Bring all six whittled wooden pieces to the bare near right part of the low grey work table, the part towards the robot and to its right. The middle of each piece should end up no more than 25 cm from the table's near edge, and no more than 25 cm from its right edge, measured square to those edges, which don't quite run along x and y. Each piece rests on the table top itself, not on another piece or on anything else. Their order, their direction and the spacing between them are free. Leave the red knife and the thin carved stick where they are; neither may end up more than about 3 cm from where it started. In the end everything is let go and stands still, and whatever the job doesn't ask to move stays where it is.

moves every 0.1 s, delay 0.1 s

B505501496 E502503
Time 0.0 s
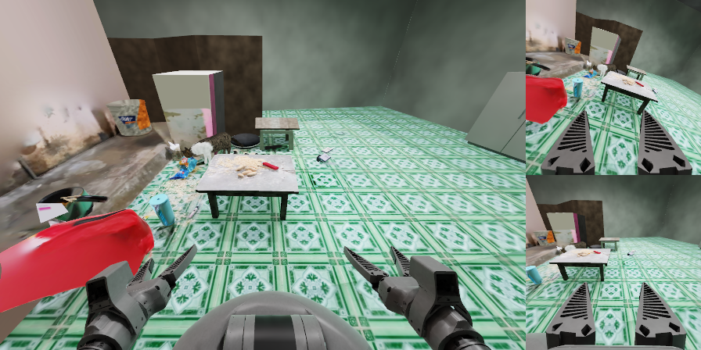C533 R575615323501537593600500499119e551567162 L438620324499539592595472513119e456568163 E500533

B510501494
B515502492
B519503491
B521504491
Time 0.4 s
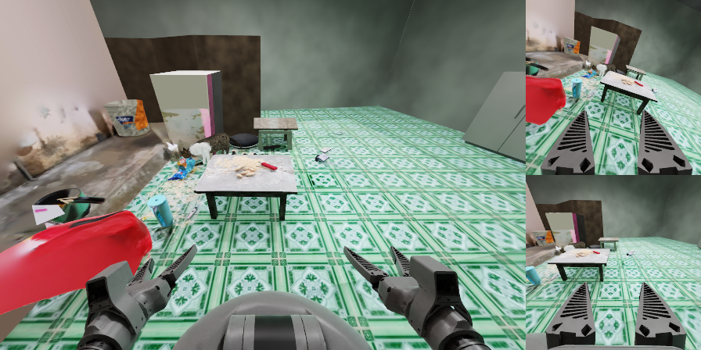C533 R576615324501537593600500499119e551567163 L438620325499539592595472513119e456568164 E500533

B521504491
B522505492
B522505492
B522505491
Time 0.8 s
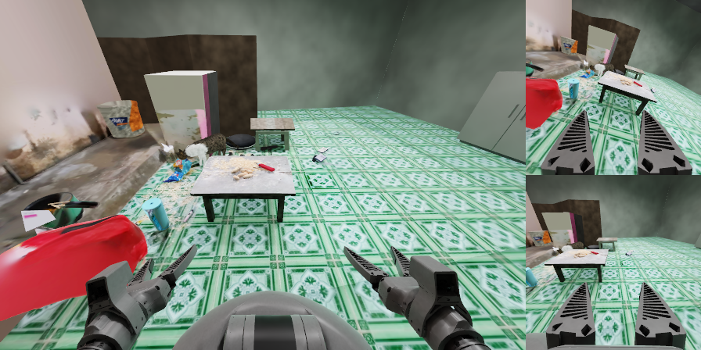C533 R572616333501537593600500499119e549568171 L435621332498539592595472514119e454569172 E500533

B522505491
B521505491
B521505491
B521505492
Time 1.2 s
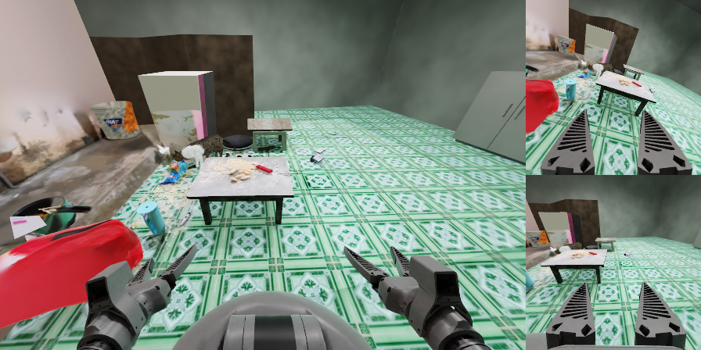C534 R575616330500537593600500500119e553568168 L438620329498539592595472514119e457568168 E500533

B521505492
B522505492
B522505491
B522505491
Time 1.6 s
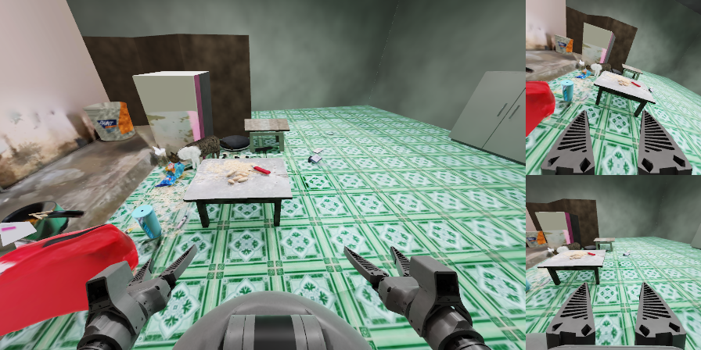C533 R573614332500537593600500500119e551566171 L435618331498539592595472514119e455566170 E500533

B522505491
B521505491
B521505491
B521505491
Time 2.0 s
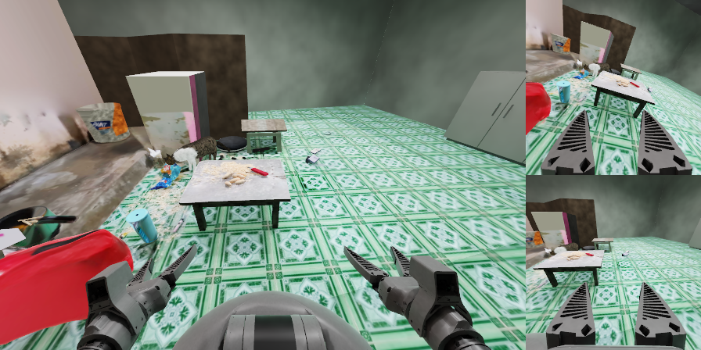C534 R576618328500537593600500500119e554571167 L438623327498539592595472514119e458571166 E500533

B521505492
B521505492
B521505491
B522505491
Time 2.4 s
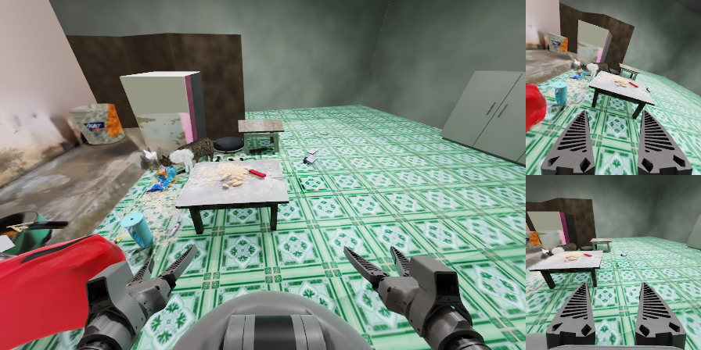C533 R576613330500537593600500500119e553565169 L438618329498539592595472514119e458566169 E500533

B522505491
B522505491
B522505492
B521505492
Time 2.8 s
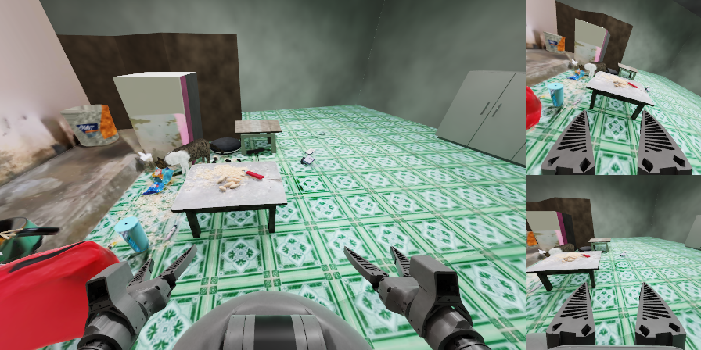C533 R578614329500537593600500500119e557566167 L441618327497539592595472515119e462566167 E500533

B521505492
B521505491
B521506491
B521506491
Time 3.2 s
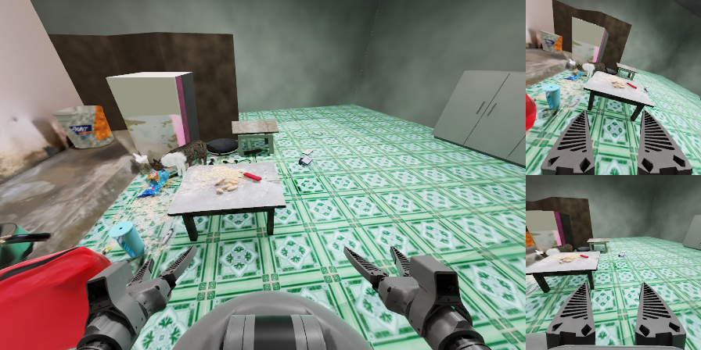C533 R575613331500537593600500500119e553565170 L437618329497539592595472515119e458566169 E500533

B521506491
B521505491
B521505491
B522505492
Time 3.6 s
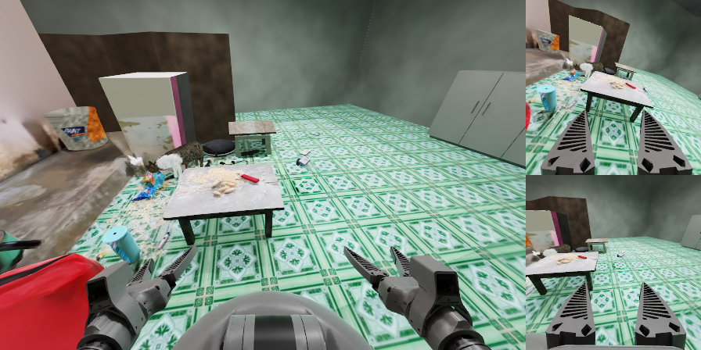C533 R576613328502537593600500498119e551566167 L438618329499539592595472513119e455566168 E500533

B522505492
B522505491
B522505491
B521505491
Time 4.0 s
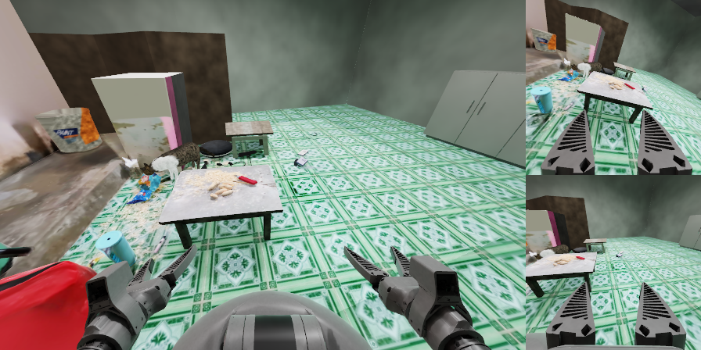C533 R574615333500537593600500500119e551567172 L436620332498539592595472514119e456568171 E500533

B521505492
B521505492
B521505491
B521505491
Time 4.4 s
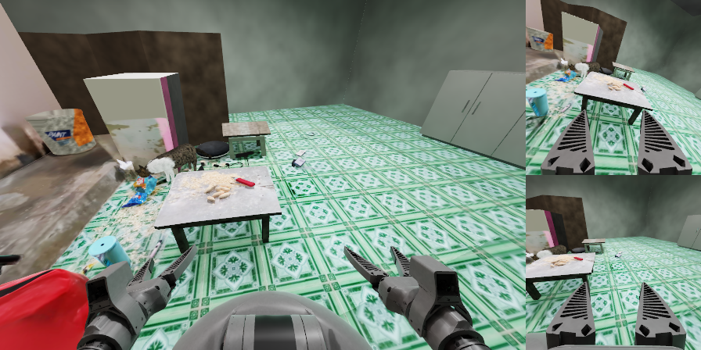C533 R574614327502537593600500498119e549567166 L437619329499539592595472512119e454567168 E500533

B521505491
B521504491
B521504491
B522504491
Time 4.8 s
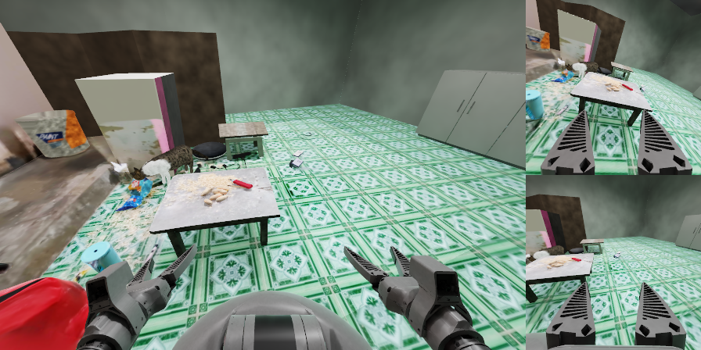C533 R578610334500537593600500500119e556562172 L440614333498539592595472514119e460563172 E500533

B522504492
B522504492
B522503492
B522503491
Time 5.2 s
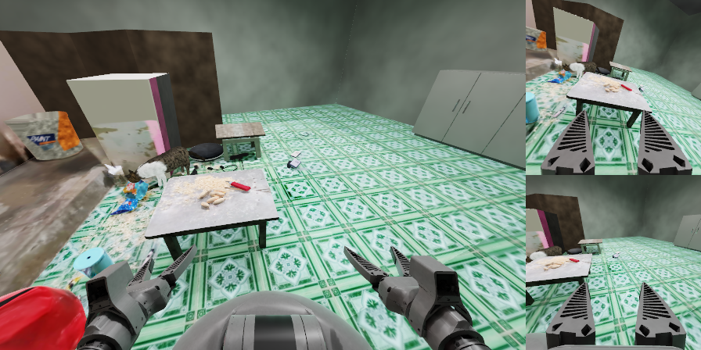C533 R577613332500537593600500500119e555565170 L439618330497539592595472515119e460566170 E500533

B522503491
B522502491
B522502491
B522502491
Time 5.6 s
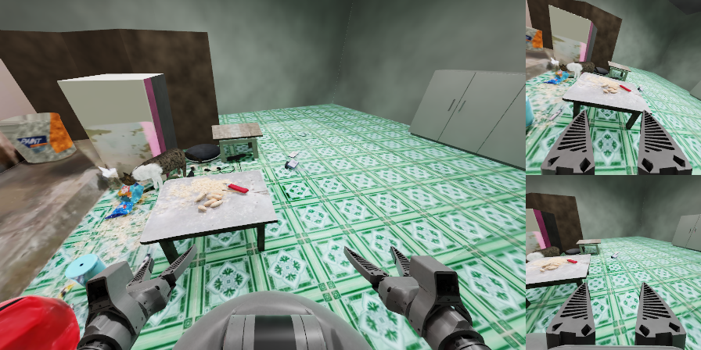C533 R577616334500537593600500500119e555568172 L439620332497539592595472515119e460569172 E500533

B522502491
B522502492
B522502492
B522502491
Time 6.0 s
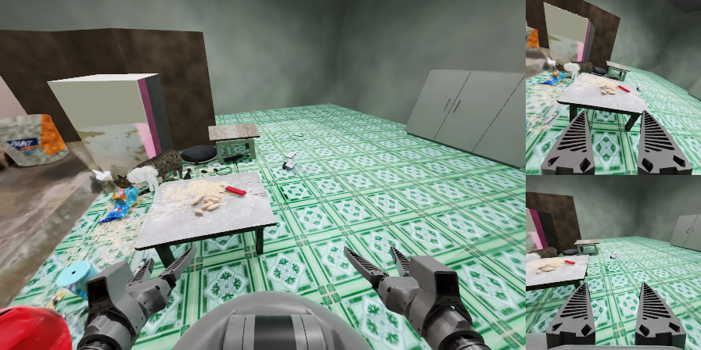C533 R574614329500537593600500500119e551566168 L436619328498539592595472514119e456567167 E500533

B522501491
B522501491
B522501491
B522502492
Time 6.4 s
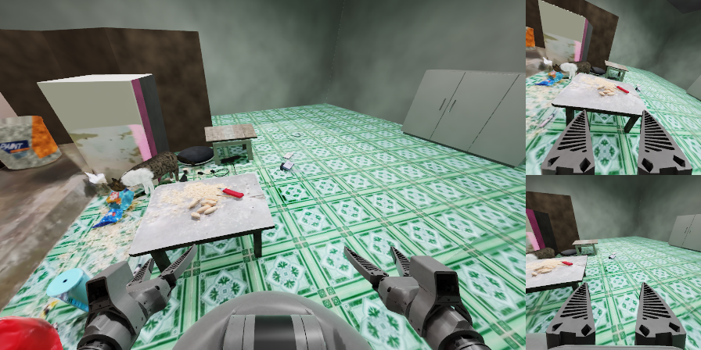C533 R575616333501537593600500499119e551568172 L438620334499539592595472513119e456568173 E500533

B522502492
B522502491
B522502491
B522502491
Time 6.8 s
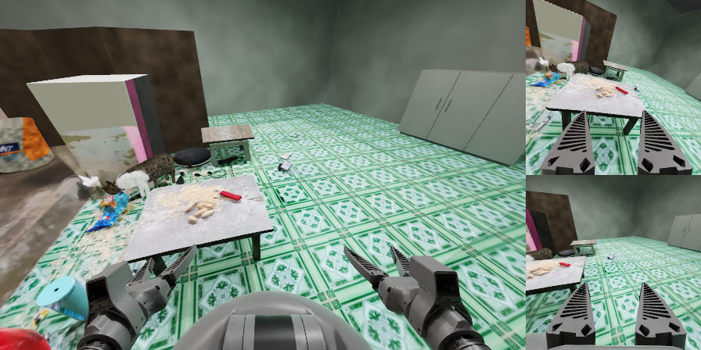C533 R574613331501537593600500499119e550565170 L436618331499539592595472513119e455566170 E500533

B522502491
B522502491
B522501491
B522501491
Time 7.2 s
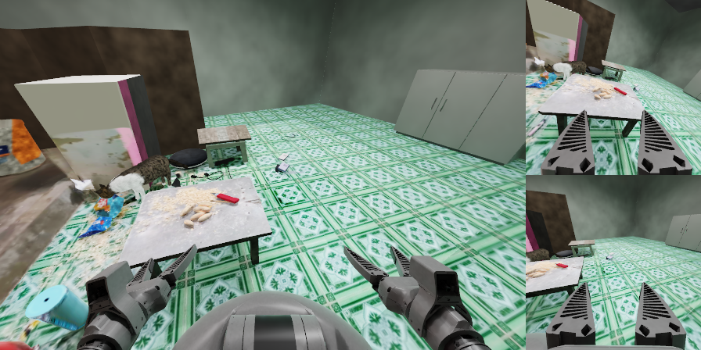C533 R575615329500537593600500500119e554567168 L438619327497539592595472515119e459567167 E500533

B522501492
B522502492
B522502492
B522502491
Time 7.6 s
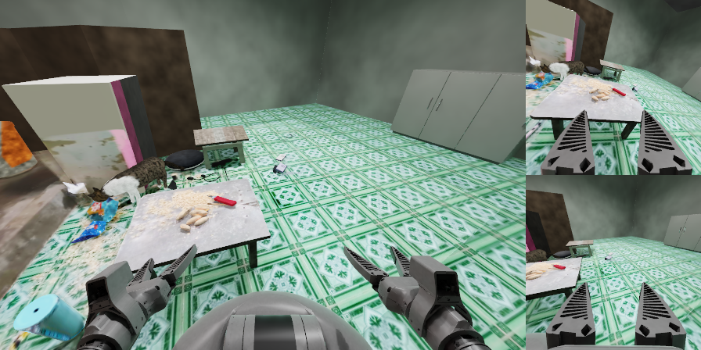C533 R575615335499537593600500501119e555567174 L438620333497539592595472515119e460568172 E500533

B522502491
B522502491
B522502491
B522502491
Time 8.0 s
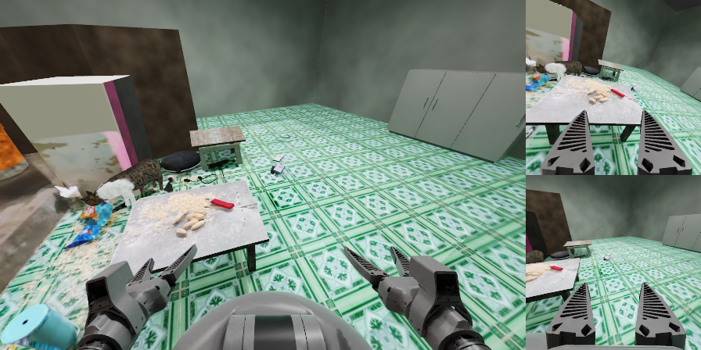C533 R572613331501537593600500499119e549565169 L435617330498539592595472514119e454566170 E500533

B522502491
B522502492
B522502492
B522502491
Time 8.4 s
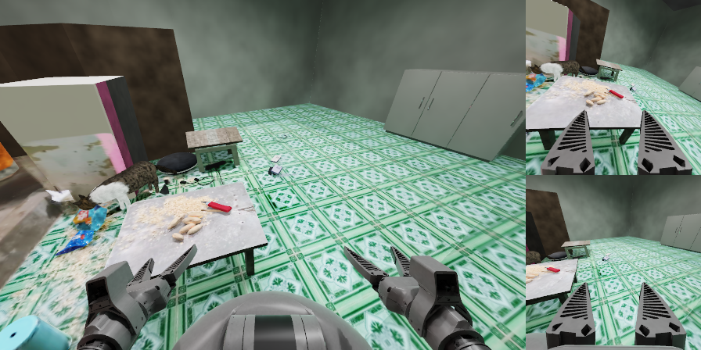C533 R575614332500537593600500500119e553566170 L438618330498539592595472514119e458566170 E500533

B522502491
B522502491
B522502491
B522501491
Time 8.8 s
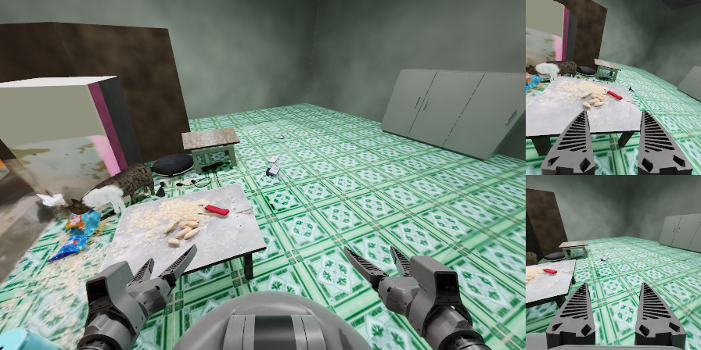C533 R573616327500537593600500500119e551568166 L436620326498539592595472514119e455568166 E500533

B523501491
B523502492
B523502492
B522502492
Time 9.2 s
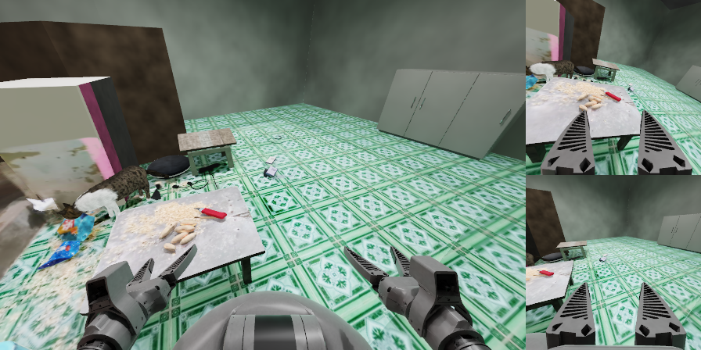C533 R575613331500537593600500500119e553565169 L437617329498539592595472514119e457566169 E500533

B522502491
B522502491
B522502491
B522502491
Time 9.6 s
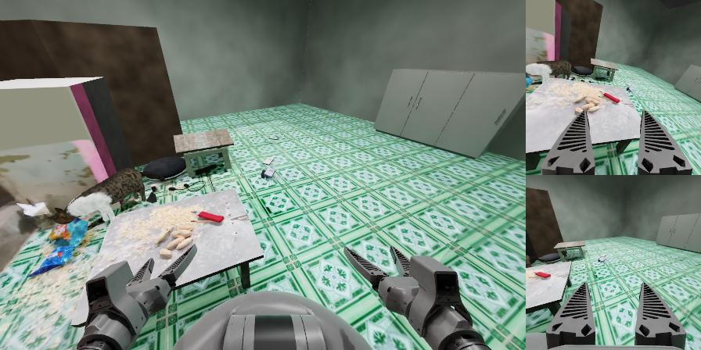C533 R574613332500537593600500500119e552565171 L436618331498539592595472514119e456566170 E500533

B522502491
B522502491
B522502491
B522502492
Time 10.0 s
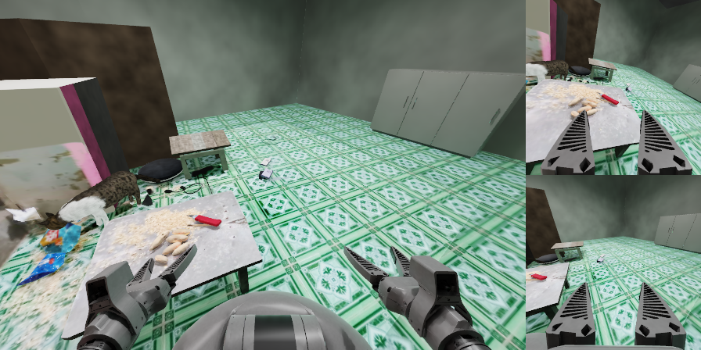C533 R574614331501537593600500499119e551566170 L437618331498539592595472513119e455566170 E500533

B523502492
B523502492
B523502491
B522502491
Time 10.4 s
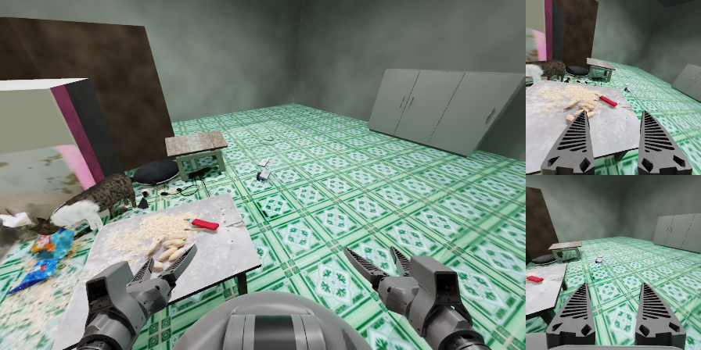C533 R577616332501537593600500499119e554569170 L440621331498539592595472514119e458569171 E500533

B522502491
B522502491
B522502491
B518501494
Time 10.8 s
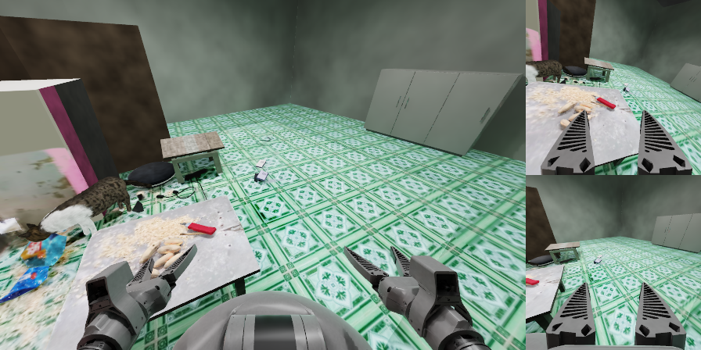C533 R576614330500537593600500500119e554566168 L438618328497539592595472514119e459566168 E500533

B513501497
B508500499
hold
hold
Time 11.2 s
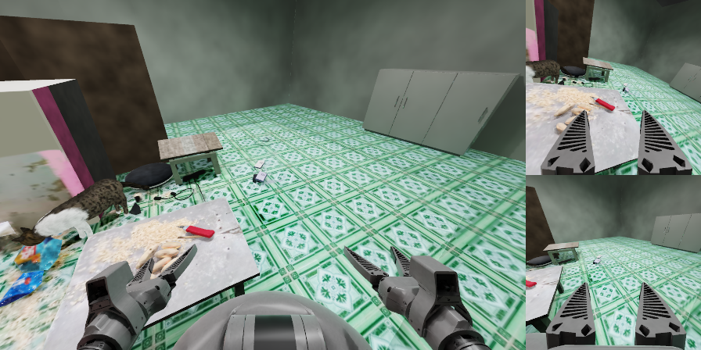C533 R572614329499537593600500501119e552566168 L435618326496539592595472516119e456567166 E500533

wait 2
L494505503496502502500
L488509506492505504500
L478514515485510507500e441556539
L470518521479514509500e414577576
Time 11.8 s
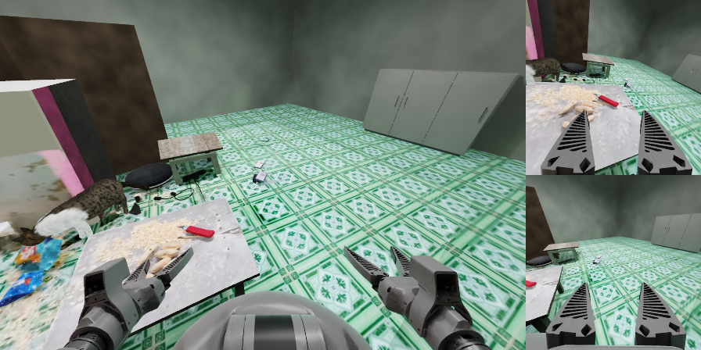C533 R572614329499537593600500501119e552566168 L430622327499547588596477514119e450573170 E500533

L462520527474518513500e360547599
L452521530470520515500e326488614
L436526529465523521500e315432630
L420525531460527525500e326386651
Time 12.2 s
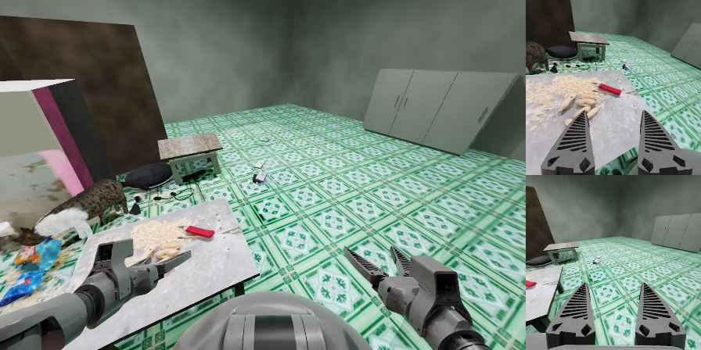C533 R572614329499537593600500501119e552566168 L426635333511568572598482502119e415583194 E500533

L405521535457529529500e356350672
L394516539455529531500e399313690
L387512540455527532500e440326695
L374507540455524534500e472340695
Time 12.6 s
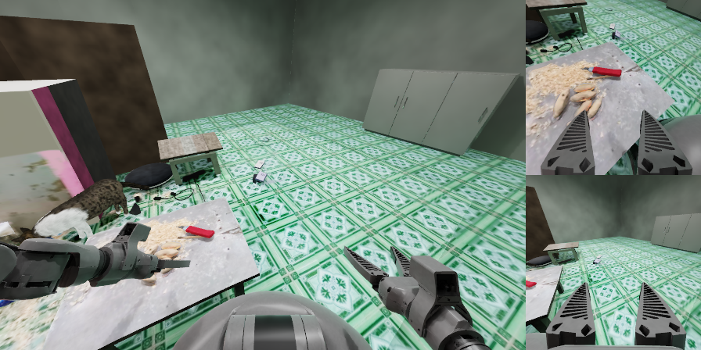C533 R572614329499536593600500501119e552566168 L427650338522587543596489473119e385566225 E500533

L346492537463514536500e493355664
L322483532468506537500e505366634
L316477524474498534500e507382598
L320472517479493531500e506398571
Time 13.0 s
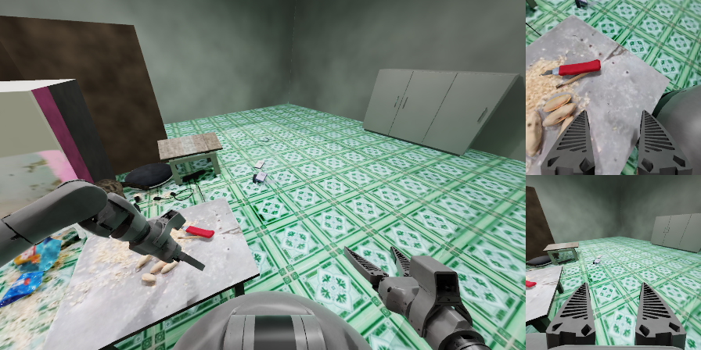C533 R572614329499536593600500501119e552566168 L431656344521595524588492452119e380551256 E500533

L330468513484489527500e505413549
L346466509487487522500e503428532
L369464507491487518500e502444518
L403465507496489512500e500459508
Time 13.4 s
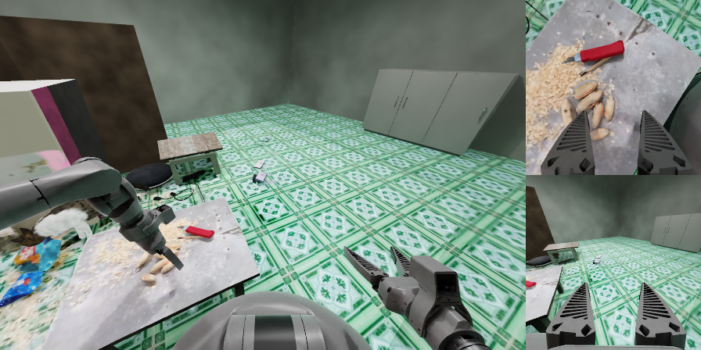C533 R572614329499536593600500501119e552566168 L407657345505599510588501452119e381536270 E500533

L443469511500492507500e499474501
L481477516503497502500
L497493506
L497499501
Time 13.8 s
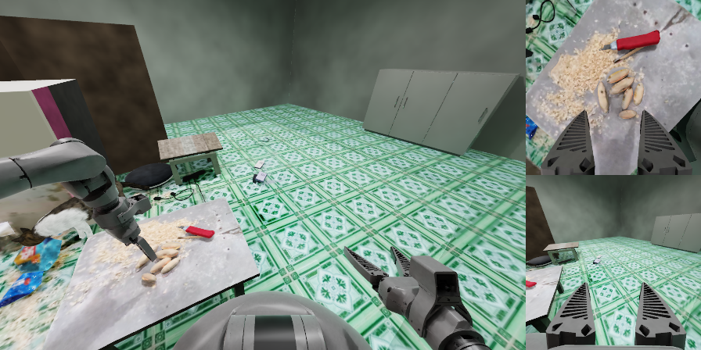C533 R572614329499536593600500501119e552566168 L388649347496600508591507459119e381527272 E500533

L497499501
L498499500
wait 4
L496503503501498500495
L492507506501496500495
